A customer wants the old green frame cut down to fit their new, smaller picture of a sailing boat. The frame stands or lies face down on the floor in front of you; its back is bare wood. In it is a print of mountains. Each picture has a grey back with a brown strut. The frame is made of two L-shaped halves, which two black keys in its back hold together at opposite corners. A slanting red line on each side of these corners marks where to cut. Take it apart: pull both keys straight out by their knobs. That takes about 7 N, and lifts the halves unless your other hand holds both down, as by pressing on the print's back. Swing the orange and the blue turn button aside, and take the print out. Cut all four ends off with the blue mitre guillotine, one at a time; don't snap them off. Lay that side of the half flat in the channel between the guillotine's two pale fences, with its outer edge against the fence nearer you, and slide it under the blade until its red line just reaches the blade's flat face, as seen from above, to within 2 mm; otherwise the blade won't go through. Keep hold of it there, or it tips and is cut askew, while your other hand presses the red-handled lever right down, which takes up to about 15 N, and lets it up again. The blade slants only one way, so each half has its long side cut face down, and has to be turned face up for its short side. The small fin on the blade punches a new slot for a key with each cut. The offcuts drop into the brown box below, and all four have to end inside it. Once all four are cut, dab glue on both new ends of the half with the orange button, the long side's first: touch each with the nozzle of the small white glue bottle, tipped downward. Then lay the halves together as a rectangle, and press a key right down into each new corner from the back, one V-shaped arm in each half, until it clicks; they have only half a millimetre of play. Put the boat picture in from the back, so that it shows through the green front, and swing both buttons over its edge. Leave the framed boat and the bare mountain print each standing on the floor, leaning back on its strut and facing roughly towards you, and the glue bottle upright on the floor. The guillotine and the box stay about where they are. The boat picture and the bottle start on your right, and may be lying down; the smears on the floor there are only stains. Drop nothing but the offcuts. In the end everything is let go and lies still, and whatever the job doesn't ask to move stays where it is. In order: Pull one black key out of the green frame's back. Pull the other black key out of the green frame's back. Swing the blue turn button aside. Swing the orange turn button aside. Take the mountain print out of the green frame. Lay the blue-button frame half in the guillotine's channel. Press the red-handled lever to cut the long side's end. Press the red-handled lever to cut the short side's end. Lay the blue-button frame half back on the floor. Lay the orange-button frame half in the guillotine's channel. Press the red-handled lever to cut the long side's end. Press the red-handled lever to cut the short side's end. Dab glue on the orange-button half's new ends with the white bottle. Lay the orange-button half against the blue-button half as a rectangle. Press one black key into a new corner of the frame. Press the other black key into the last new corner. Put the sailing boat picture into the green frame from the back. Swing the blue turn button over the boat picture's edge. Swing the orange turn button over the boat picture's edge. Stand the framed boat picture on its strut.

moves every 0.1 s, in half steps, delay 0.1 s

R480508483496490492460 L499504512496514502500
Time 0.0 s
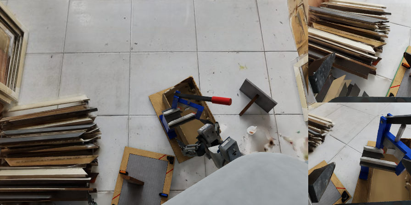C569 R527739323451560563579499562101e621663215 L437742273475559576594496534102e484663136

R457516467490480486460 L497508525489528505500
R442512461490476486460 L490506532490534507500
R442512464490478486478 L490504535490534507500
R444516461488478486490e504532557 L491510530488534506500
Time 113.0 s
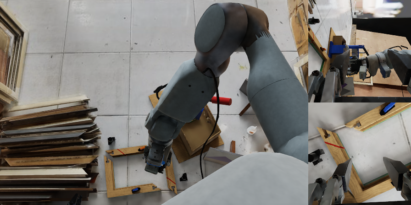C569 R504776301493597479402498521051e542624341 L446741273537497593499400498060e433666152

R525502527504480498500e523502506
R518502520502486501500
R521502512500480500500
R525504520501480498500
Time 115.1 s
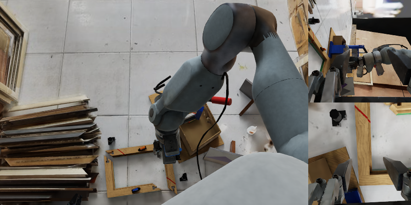C569 R513781309502598480401499487050e547627341 L446741273537497593499400498060e433666152

R506538495
R503520500e512526496
R503516500500500500495e518524498
R498518496500500500495
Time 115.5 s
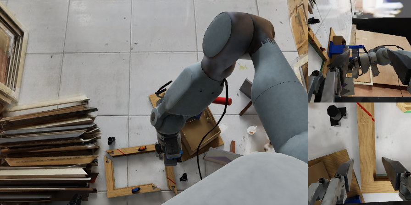C569 R514786308502598480401499487046e547632340 L446741273537497593499400498060e433666152

R499518494
R498510496
R500510497e511514498
R498512496e514518498
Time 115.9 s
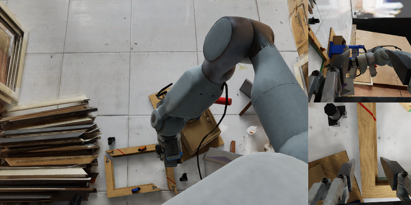C569 R514789308502598481401499486042e549636340 L446741273537497593499400498060e433666152

R499514494
R498514496
R498510499
R497504498499500502460
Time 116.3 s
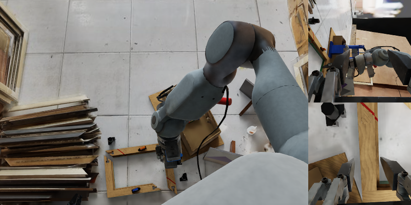C569 R515791307502598480401500487042e550638339 L446741273537497593499400498060e433666152

R496500499499500502460
R498500499500500500470
R498500499500500500472
R498500499500500500471
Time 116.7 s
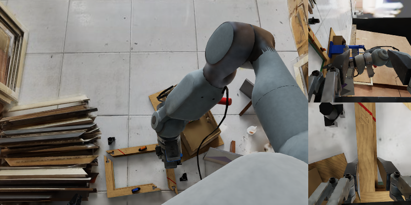C569 R514791307502598480401499487030e550637340 L446741273537497593499400498060e433666152

R498500499500500500471
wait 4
R498472499
R500444500
R488432489504508505490
R480434473507514507490
R481436455504514508490
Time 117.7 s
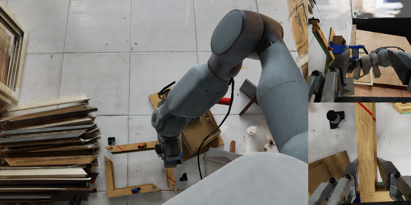C569 R513781305499599484400498492030e554631342 L446741273537497593499400498060e433666152

R471436462501516508490e537478509
R462438471500520507490e537484507
R457440474498522506490
R451440483498522503490
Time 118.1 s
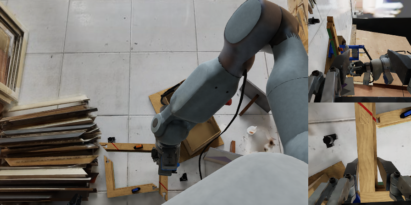C569 R507769299493599485400494506030e559627343 L446741273537497593499400498060e433666152

R449440493498526503490
R454454502499520504490
R457456506499522502490
R451452507497528500490
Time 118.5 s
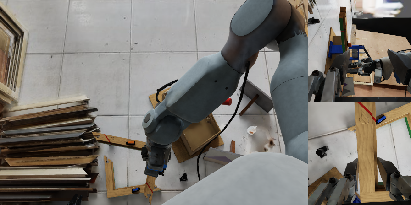C569 R500760297491598485403495523030e561625344 L446741273537497593499400498060e433666152

R454462509498520503490
R458466512499520502490
R452464515498530499490
R437460519502532501490
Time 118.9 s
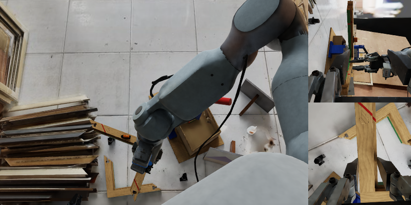C569 R490752299488598485409495541030e561624344 L446741273537497593499400498060e433666152

R437464519502532501490
R436472514503532502490
R435476515505532503490
R434482510505532503490e425452498 Le490496503
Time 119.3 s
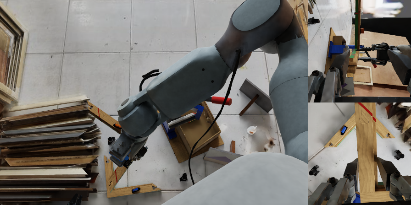C569 R479746302485598490422494562030e556624343 L446741273537497593499400498060e433666152

R432486513508532506490 Le490496503
R437492527518528505490
R442498523517530504490e406450477
R466498513503556502490
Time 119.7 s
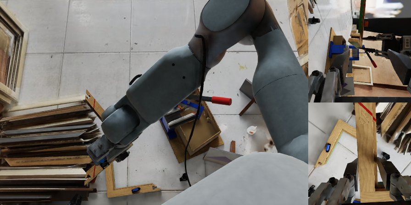C569 R465745302480598500439488578030e543618342 L446741273537498593499400498060e432666152

R490498515489586502490
R501502508482596502490e547556509
R497500500479596502490e543556506
R496496502480596503490 L512510521
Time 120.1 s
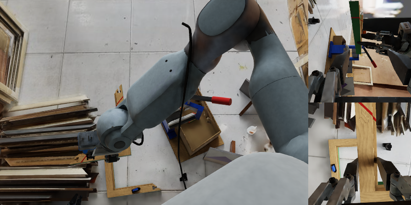C569 R464745302481598502502498600030e544624341 L446741273537497593499400498060e433667153

R497498505480596503490 L523520541
R500498500479596502490 L531524549501498498500
R500498500479598502490 L529526550
R490508527494570498490 L530528548
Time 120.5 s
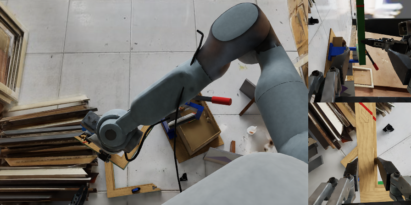C569 R463744303481598502568512572030e550634340 L451745282536497593498400497060e436673157

R485520553506540495490e492546484 L526528550
R486512541508520496490e494532488 L516518529
R489512536507518497490 L514516525
R485512538508520496490 L516520529
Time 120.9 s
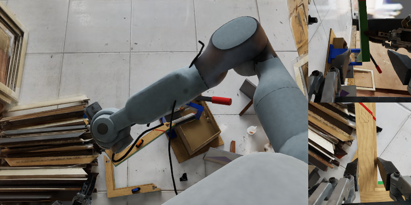C569 R461748310485598509582507557030e550641338 L455749289535497593498400497060e439678163

R487514542508520496490 L520516534
R493508527504512498490 L510510517
R497506522502510497490e496518492 L508510513
R494506523505512496490e493520490 L510512514497498500500
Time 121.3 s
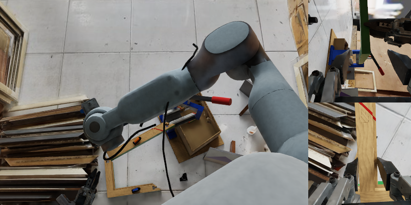C569 R459750316489598514588503548030e547643337 L457751294535497593498400497060e441681166

R492506521504510498490 L513510516
R495506518504508498490 L511506513
R496504519504508498490 L508506513
R495504514503508500490 L507508510
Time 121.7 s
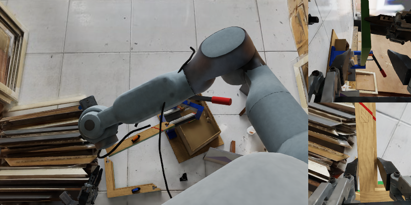C569 R458751319491598517590501543030e545646335 L459753297534497594498400498060e442683167

R497504515503508500490 L507508510
R498504516502506497490 L507508510
R497502510 L505504506
R498498506 L503504502
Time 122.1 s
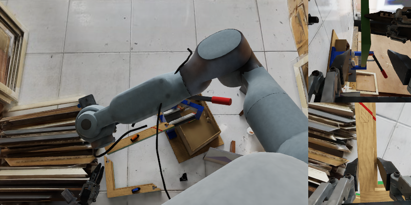C569 R457752322493598518592499539030e544646335 L460753298534497594498400498060e443684169

hold
hold
hold
hold
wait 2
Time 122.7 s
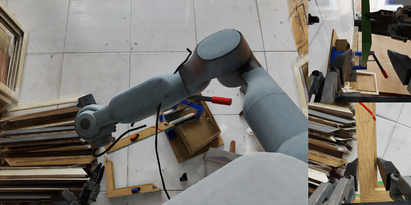C569 R457752322493598518592499539030e544646334 L460754298535497594498400498060e443684170

hold
L510500524500500500483
L516500546500500500483
L515494538503500500487
L511498530
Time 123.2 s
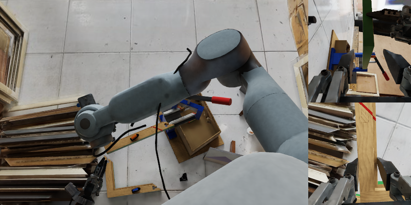C569 R457752322493598518592499539030e544646334 L462753305535497594498400497044e444686172

L511502530
L511498532
L507498525
L506502519
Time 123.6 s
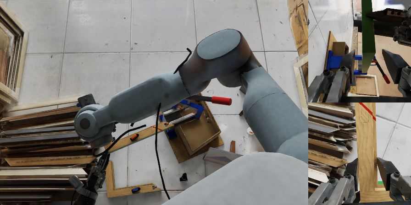C569 R457752322493598518592499539030e544646334 L464754310534497594498400497043e446688176

L506500516
L505500513
L505500513
L505500513
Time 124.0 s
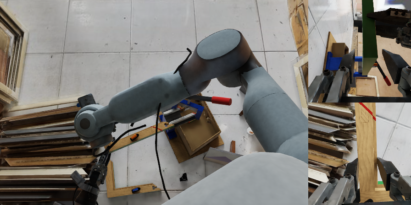C569 R457752322493598518592499539030e544646334 L466754313535497594498400497043e446689178

L505500513
L503500510
L501500506500500500460
L499500502500500500460
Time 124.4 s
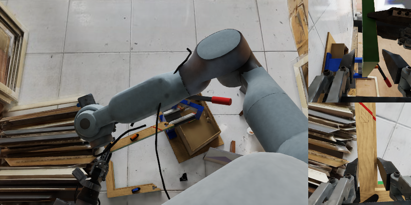C569 R457752322493598518592499539030e544646334 L466754315535497594498400497032e447690179

L500500500500500500469
L501502498500500500481
L501502498500500500481
L500502500500500500481
L498502499
L500502497
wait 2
R500500500500500500515
R500500500500500500515
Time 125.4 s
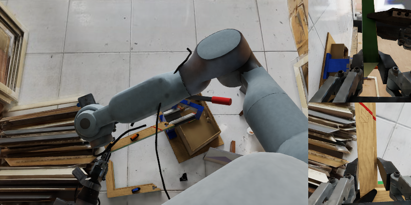C569 R457752322493598519592499539030e544646335 L466754315535497594498400497020e447690180

R500500500500500500513
R500500500500500500505
hold
hold
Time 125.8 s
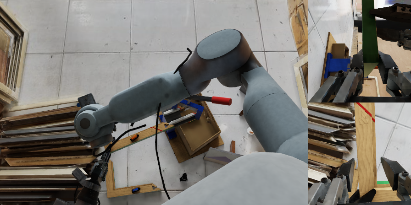C569 R457752322493598519592499539044e544645335 L466754315535497594498400498020e447690179

L500496503
R500474500 L500496503
R500446500
R515434506503494507460
R535440510505486511460
R549446510507482510468
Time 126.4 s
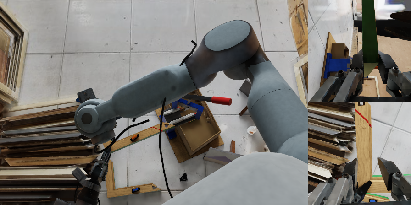C569 R461741324489597520591501542013e550641338 L466754315535497594498400497020e447690179

R530468499504488505488
R533472499503488507500
R544462507503486510500
R560454513505484511500
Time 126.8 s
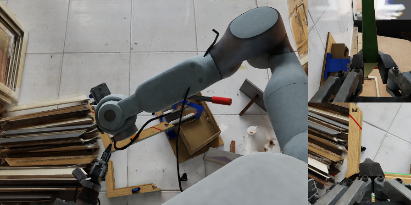C569 R468733326482596522586505550000e562635341 L466754315535497594498400497020e447690179

R533472501503488507500
R536474501504488505500
R543462506505484511500
R557454513505484511500
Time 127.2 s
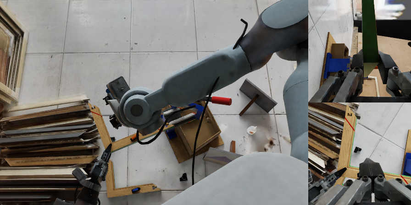C569 R475726328474594523581509558000e575630342 L466754315535497594498400497020e447690179

R535472503503490507500
R534470504503490507500e568486484
R544460507505484511500
R557452513505484513500
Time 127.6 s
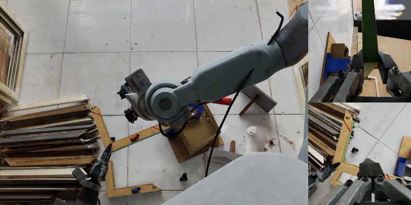C569 R485717331464590523574512566000e594624339 L466754315535497594498400497020e447690180

R533470501503488507500
R537474504503488507500 L506504509
R544462507505484511500 L510510517
R554466514506488509500 L511512520
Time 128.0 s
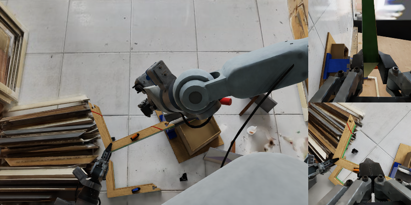C569 R493709333455587522566515574000e611618331 L467754317534496594498400497020e448690181

R549468507506486509500 L512514521
R556468508506484509500 L516516526
R562472512506486509500 L521518529
R564476511504488508500 L519520528
